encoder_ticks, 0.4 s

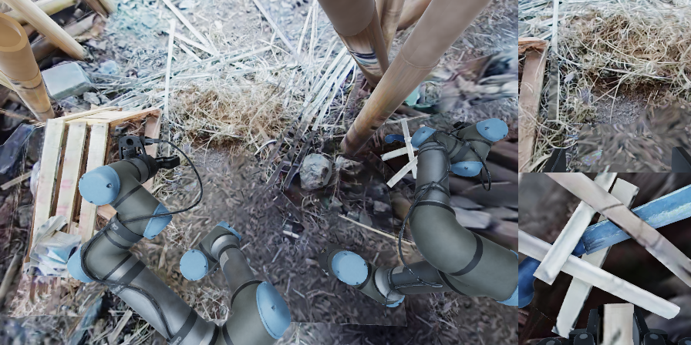R joints -119 -110 -93 -61 93 19, 494 -719 162, 11 -3 -99, -74 -66 -6, 30. L joints -45 -53 -108 -85 71 40, 377 369 442, 51 2 -86, 1 -100 -1, 87. Camera 144 13 1141, 25 4 -97, 1 -100 -4
694,796,985,1356,3103,2268,30,1537,1441,818,1076,2857,2506,87

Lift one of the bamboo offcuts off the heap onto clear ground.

728,910,780,1399,3071,2585,0,1537,1441,818,1076,2857,2506,87
